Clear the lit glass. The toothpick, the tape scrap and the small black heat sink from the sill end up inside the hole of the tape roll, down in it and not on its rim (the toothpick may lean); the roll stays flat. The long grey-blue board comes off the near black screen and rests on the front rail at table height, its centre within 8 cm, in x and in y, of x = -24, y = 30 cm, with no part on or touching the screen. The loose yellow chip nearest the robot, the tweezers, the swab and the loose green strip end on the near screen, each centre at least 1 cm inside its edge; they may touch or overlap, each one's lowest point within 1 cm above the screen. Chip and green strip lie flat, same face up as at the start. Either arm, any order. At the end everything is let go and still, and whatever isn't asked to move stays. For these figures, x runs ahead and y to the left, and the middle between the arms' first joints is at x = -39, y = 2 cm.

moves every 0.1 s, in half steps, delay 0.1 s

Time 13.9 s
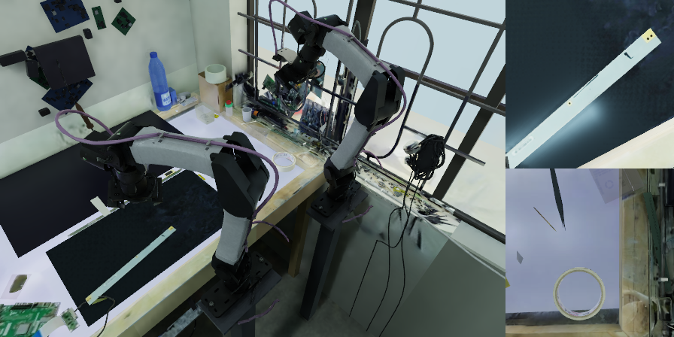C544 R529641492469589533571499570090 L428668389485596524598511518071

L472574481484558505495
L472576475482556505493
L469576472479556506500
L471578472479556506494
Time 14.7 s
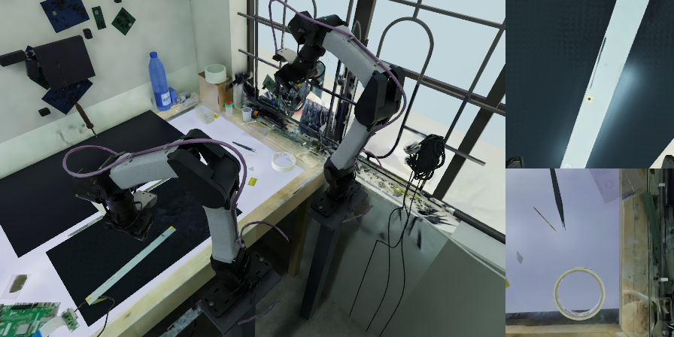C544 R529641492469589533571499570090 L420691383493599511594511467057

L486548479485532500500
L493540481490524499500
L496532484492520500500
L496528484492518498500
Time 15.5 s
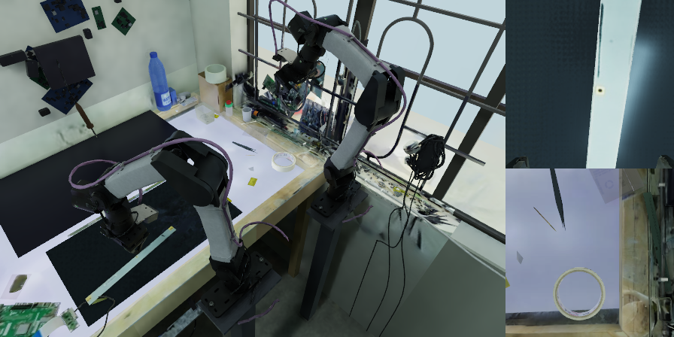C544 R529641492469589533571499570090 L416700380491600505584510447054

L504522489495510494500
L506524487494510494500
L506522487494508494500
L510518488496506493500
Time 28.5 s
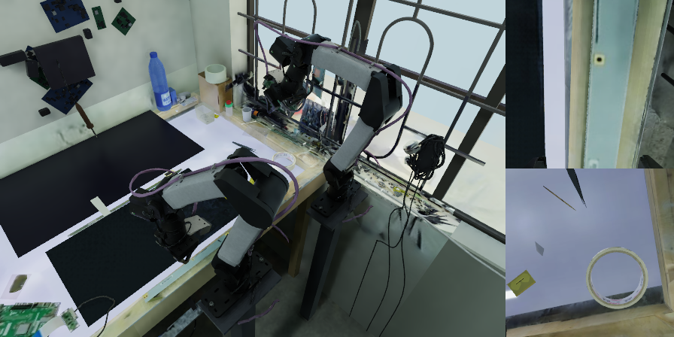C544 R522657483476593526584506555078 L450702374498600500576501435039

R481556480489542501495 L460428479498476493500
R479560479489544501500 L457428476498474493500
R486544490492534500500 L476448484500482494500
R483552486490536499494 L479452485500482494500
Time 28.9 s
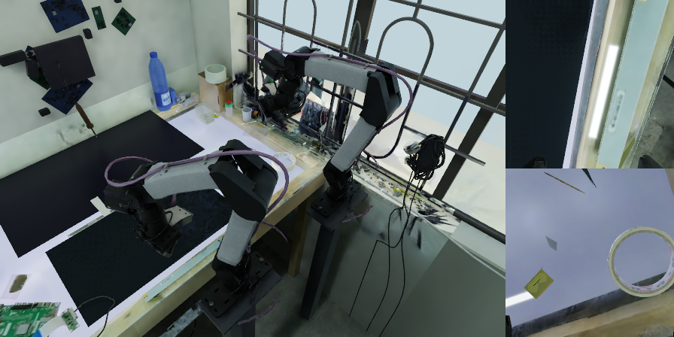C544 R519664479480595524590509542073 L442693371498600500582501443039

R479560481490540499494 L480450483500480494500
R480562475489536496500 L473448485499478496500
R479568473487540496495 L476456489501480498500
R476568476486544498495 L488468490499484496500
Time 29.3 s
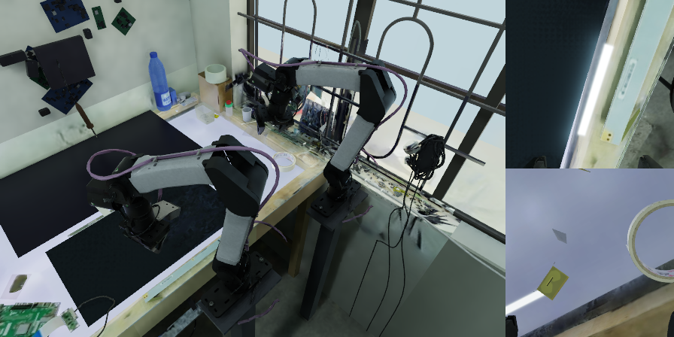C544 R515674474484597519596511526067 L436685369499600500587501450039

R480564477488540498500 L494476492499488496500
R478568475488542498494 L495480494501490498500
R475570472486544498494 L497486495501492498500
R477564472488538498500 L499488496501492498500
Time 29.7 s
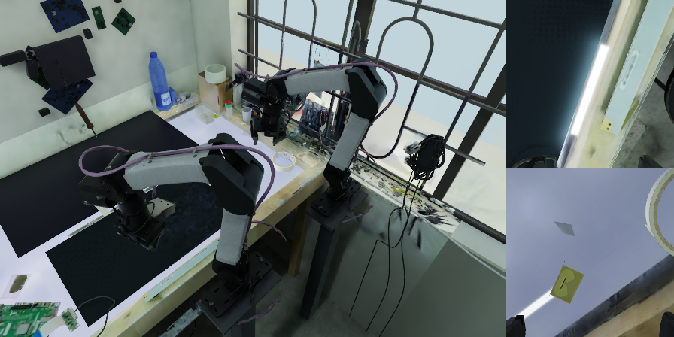C544 R511683471487598516599511510061 L435683369500600500588500453039

R478568470486540498495 L499488498500494500500
R480564469485538500495 L496488499
R480560469485536500500 L496488499
R487546475488528498500 L496490499
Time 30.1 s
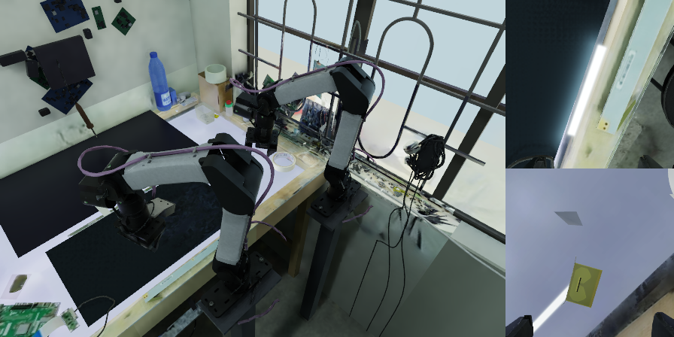C544 R506694466490599511599511491053 L435682368501600499589499454039

R491538476490526499500 L499494498
R494534479490522497500
R499536477489520496500
R502536480489516495500
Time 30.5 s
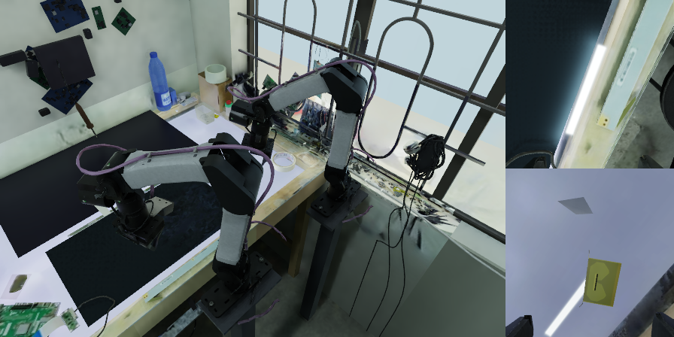C544 R503699464489599508597512479053 L435681368501600499590499456039

R504532480491514495500
R506526481494512494500
R506526481494510494494
R508526481492510493494
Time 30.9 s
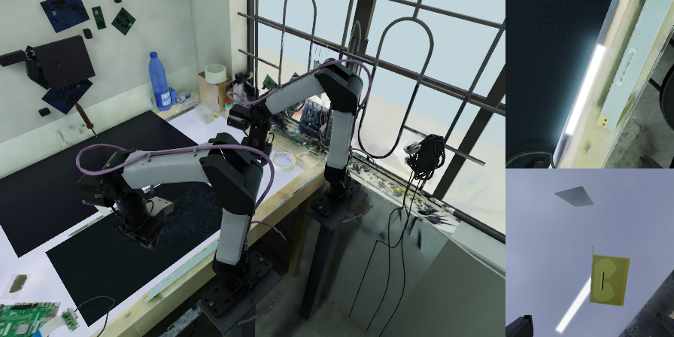C544 R501702463489599506596512473053 L435681368501600499590499456039

R508528481492510491500
R511524485494508492500
R513518485494506492500
R514514488496504493500
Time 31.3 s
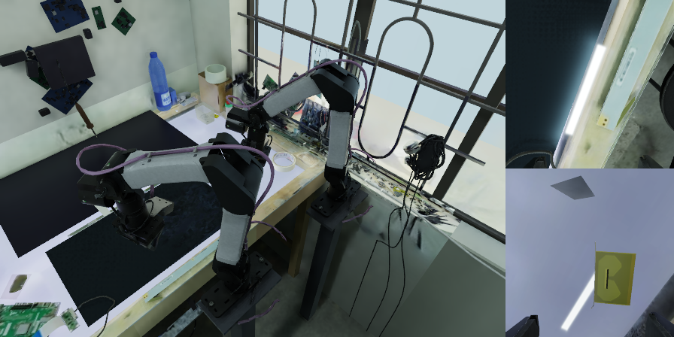C544 R500704462489599504594512469048 L435681368501600499590499456039

R516514488496504493500
R518514489496502493500
R518514489497502491500
R516510490496500493500
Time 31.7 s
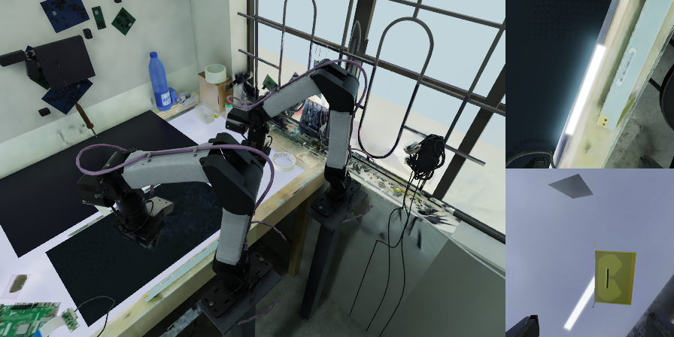C544 R500705461489599504594511468048 L435681368501600499590499456039

R511506493498500493500
R510502495
R509502497
R506502500
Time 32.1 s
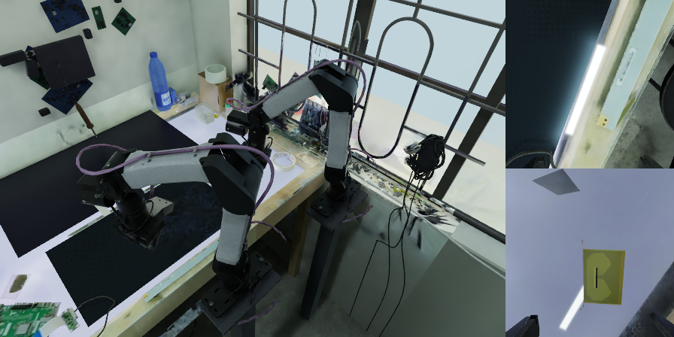C544 R501705460492600503594509468048 L435681368501600499590499456039

R504500501
hold
hold
hold
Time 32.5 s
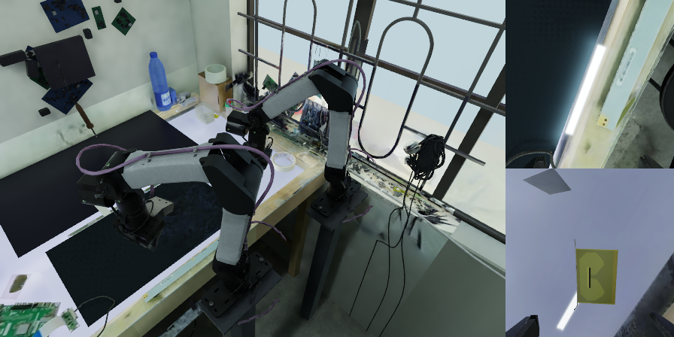C544 R502706460493600502594508468048 L435681368501600499590499456039

hold
R498512499501500498500
R497524497499500496500
R495538494498500493500
R491542495497500495500
R489532496
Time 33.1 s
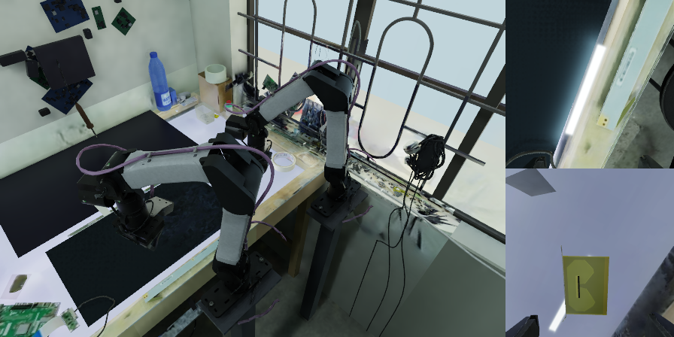C544 R503710459497600501595503468048 L435681368501600499590499456039

R487526500500500500500
R487520500
R489520501
R489516501501500502500
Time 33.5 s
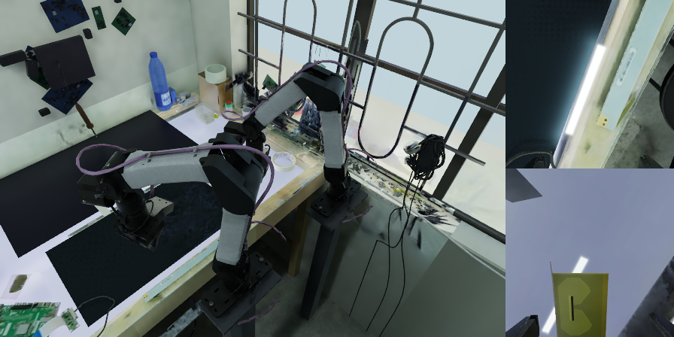C544 R503714459500600499595500468048 L435681368501600499590499456039

R489516501
R491518501500500500500
R491516501
R491512501
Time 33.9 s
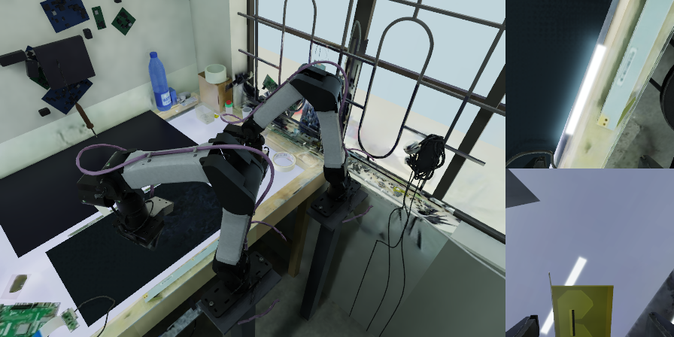C544 R503717458501600499595499468048 L435681368501600499590499456039

R491514501
R491514501
R492514500
R492514500
R491514501
R491514501
R491514501
R491514501
R491514501
R491514501
R491514501
R491514501
R491514501
R492514500
R491510501
R491506501
R491506501500500500494
R491506501500500500494
R494506500500500500488
R496506499500500500488
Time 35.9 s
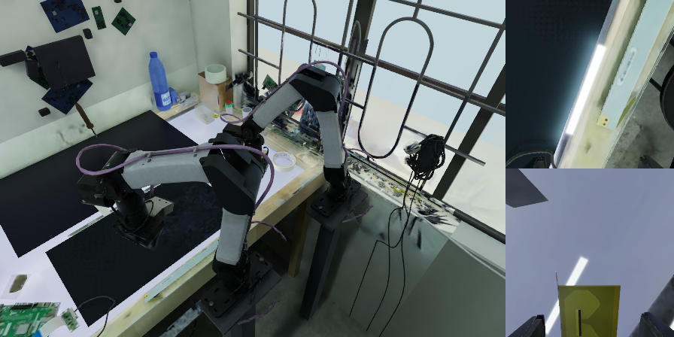C544 R502717459500600499595499468040 L435681368501600499590499456039

R498506499500500500488
R498506499500500500488
R498506499500500500488
R501506498500500500488
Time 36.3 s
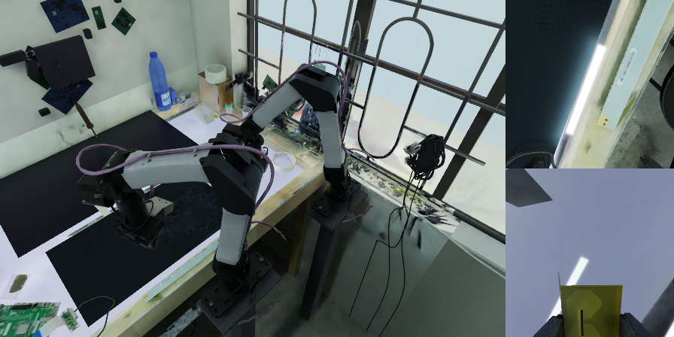C544 R501717459500600499595500468024 L435681368501600499590499456039

R501506498500500500488
R501506498500500500494
R501506498500500500494
R501500498500500500494
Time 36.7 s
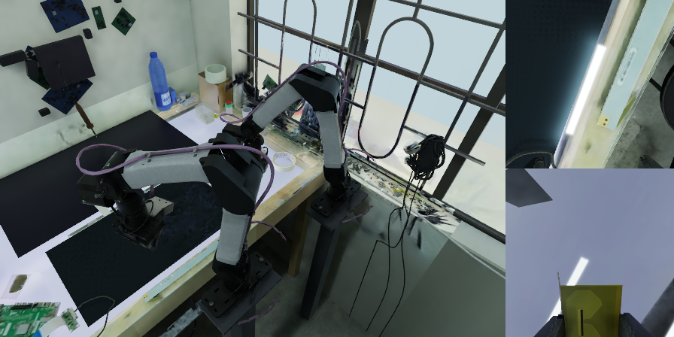C544 R501717459500600500595500468024 L435681368501600499590499456039

R501494498500500500504
R501478498
R501462498
R501446498
R496430501
R493428504
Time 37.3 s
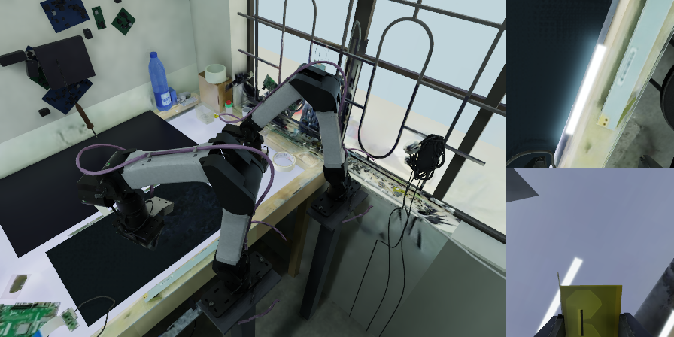C544 R503715458503600499595496468024 L435681368501600499590499456039

R493432504502500507500
R497448503502500507500
R498460501
R495464503502500507500
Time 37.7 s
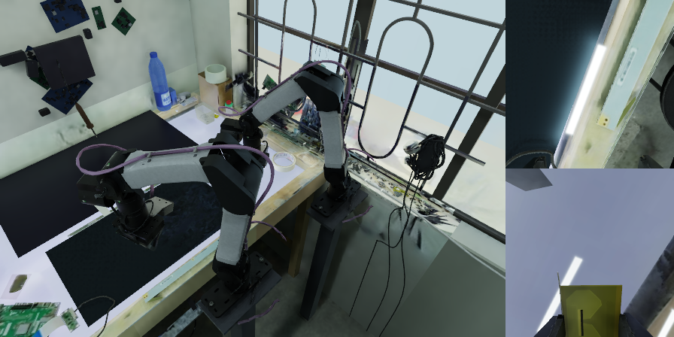C544 R502711458503600499595496468024 L435681368501600499590499456039

R493466504502500507500
R491466503502500507500
R490466505503500509500
R490470505503500509500
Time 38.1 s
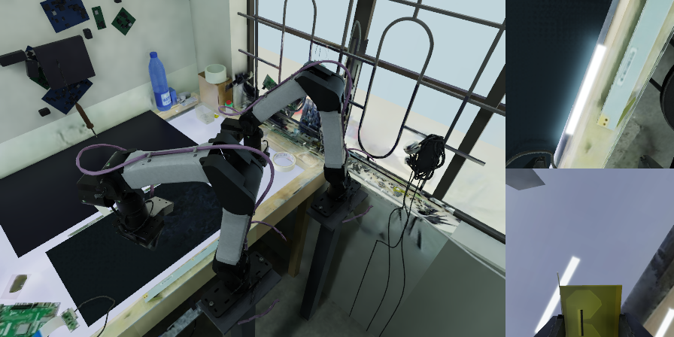C544 R502709458504600499595496468024 L435681368501600499590499456039

R493480502
R498492501
hold
hold
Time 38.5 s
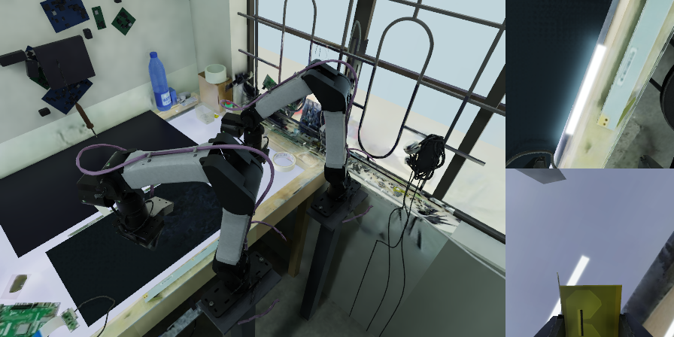C544 R501706459500600500595500468024 L435681368501600499590499456039

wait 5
R492502491500492500500
R485502481498482499500
R473502465500468500500
R466502454499456498500
R466506448499448496500
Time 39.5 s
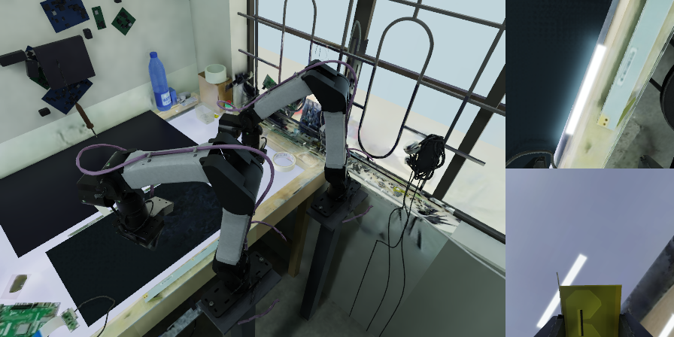C544 R498705455498600500597502477024 L435681368501600499590499456039

R466508446499446496500
R468508446499444496500
R468508446500444494500
R466508446500442494500
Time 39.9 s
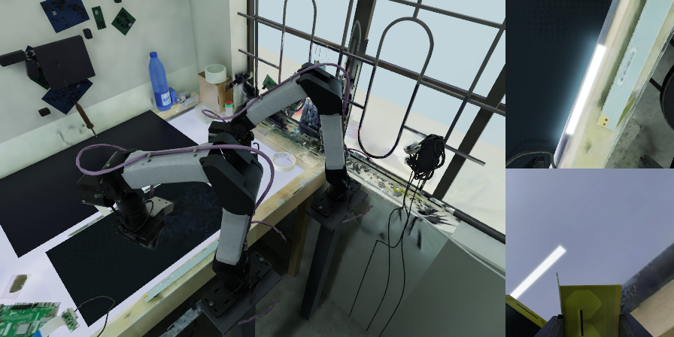C544 R492704448498600500600502500024 L435681368501600499590499456039

R466510446500442494500
R468510446500442494500
R470510447500442494500
R467520444500448494500
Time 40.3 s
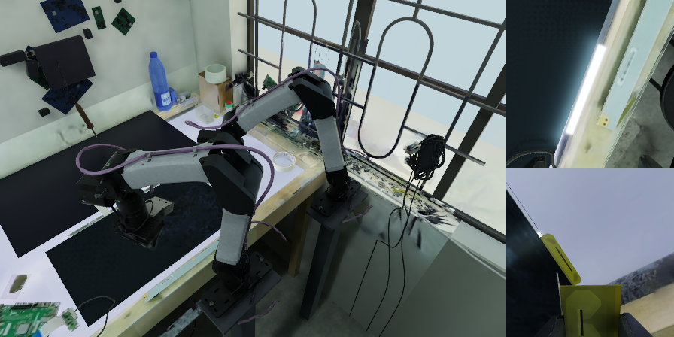C544 R485704439498600500596502528024 L435681368501600499590499456039

R468526446499454496500
R479528460500468494500
R484534470499478496500
R484534476501486496500
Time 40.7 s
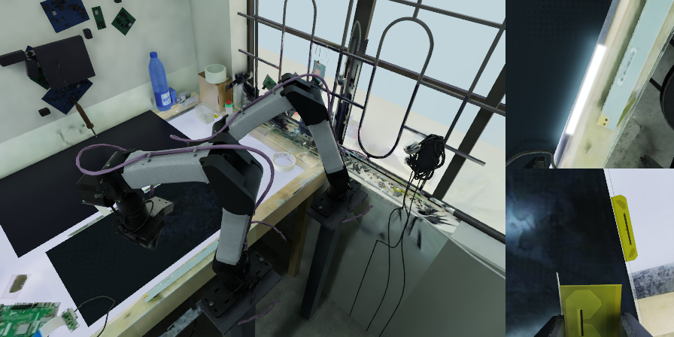C544 R479706430500600500586500550024 L435681368501600499590499456039

R484536476501488498500
R482534476500490500500
R482528482500492500500
R483526486
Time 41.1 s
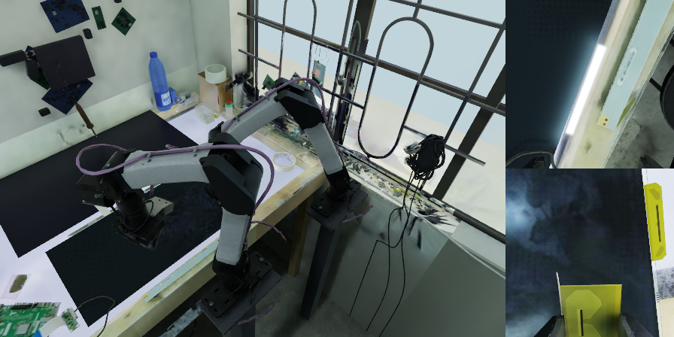C544 R478709427501600500584499554024 L435681368501600499590499456039

R485528489
R488530490
R490530491
R492526491
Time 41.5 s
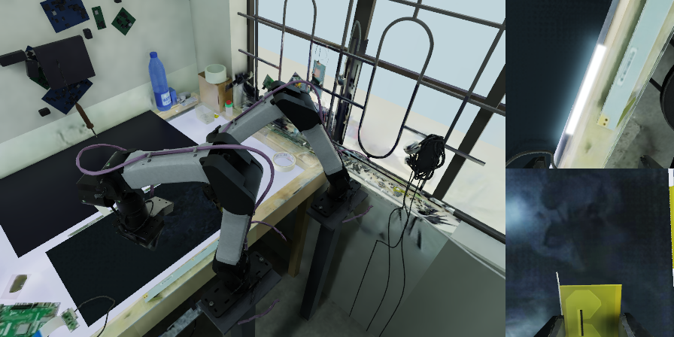C544 R476712426501600500583499555024 L435681368501600499590499456039

R492522493
R494520494
R495520494500498500518
R497518495500498500518
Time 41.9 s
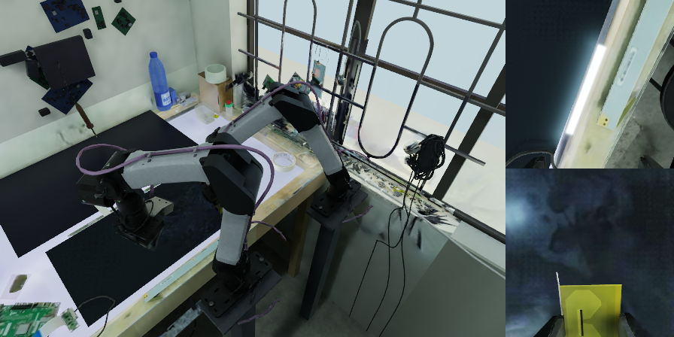C544 R476713425501600500583499556024 L435681368501600499590499456039

R497518495500498500512
R499518496
R499518496
R501516496
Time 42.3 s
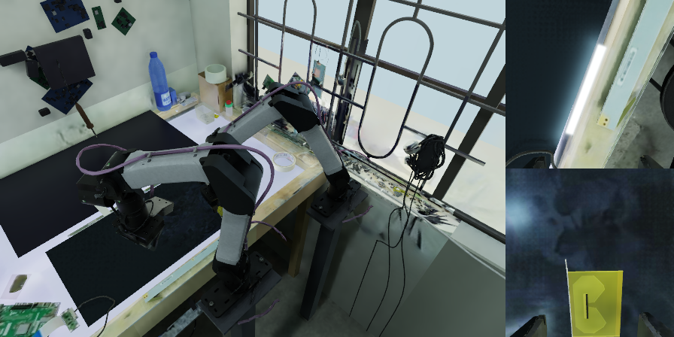C544 R475713425500600500583500556041 L435681368501600499590499456039

R502512499
R504506499
R504502501
R504502501
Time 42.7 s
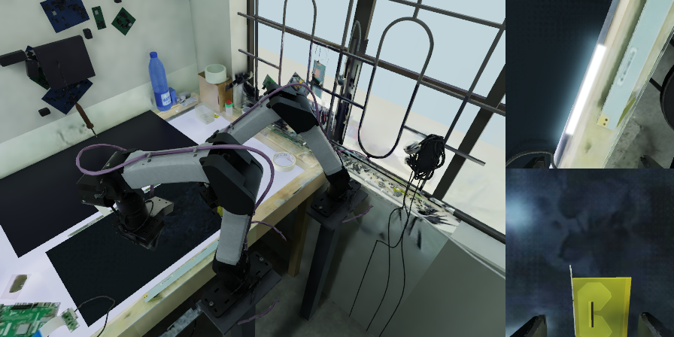C544 R475715425500600500583500556041 L435681368501600499590499456039

R506502502
R504502501
R504500501
hold
hold
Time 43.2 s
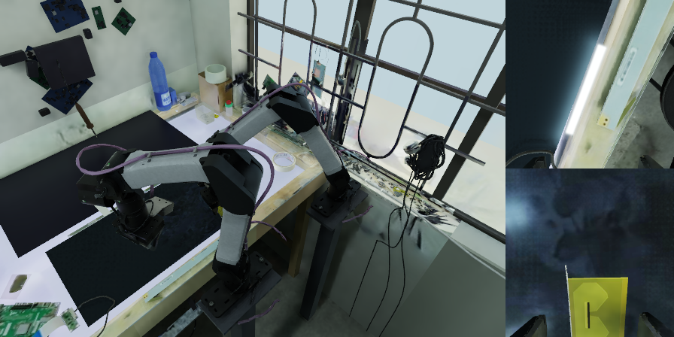C544 R475715425501600500583499556041 L435681368501600499590499456039

R502482501
R502466501
R503444509500496500500
R502424520499492502500
R502418547500484506500
R506420569500476508500
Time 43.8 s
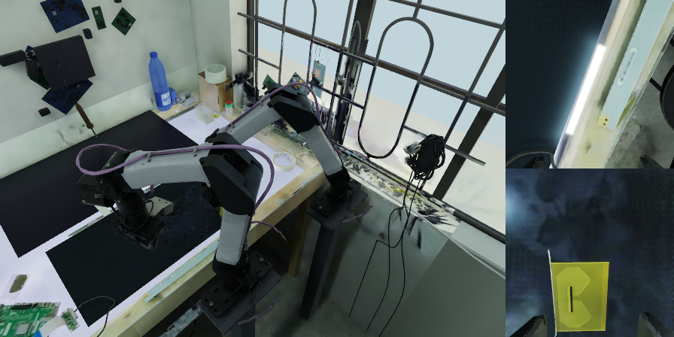C544 R477714425504600500581496558041 L435681368501600499590499456039

R507438561500480508500
R516460565503474505495
R523476568503468503495
R527482575503464503500
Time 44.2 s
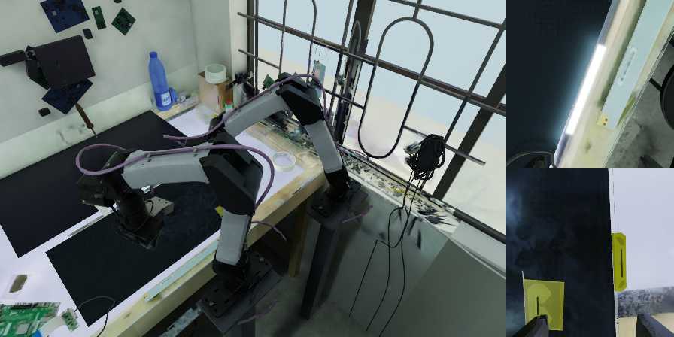C544 R478706435501600500576499564039 L435681368501600499590499456039

R523480589505462506500
R517476593503460509500
R512476590505460512500
R510478589505458512494
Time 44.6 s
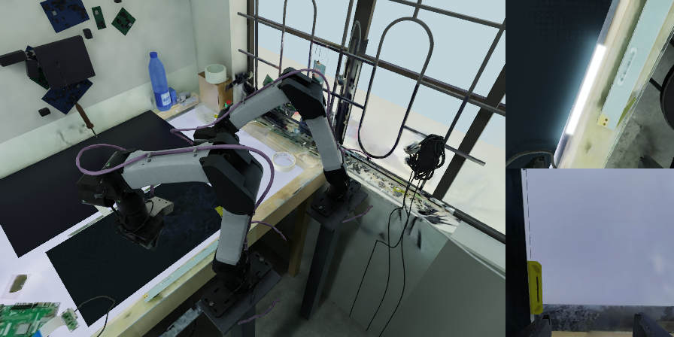C544 R484707449504600500564498577037 L435681368501600499590499456039

R510480589505456510494
R511480587505456510500
R514480590507456511500
R516482591507456511500
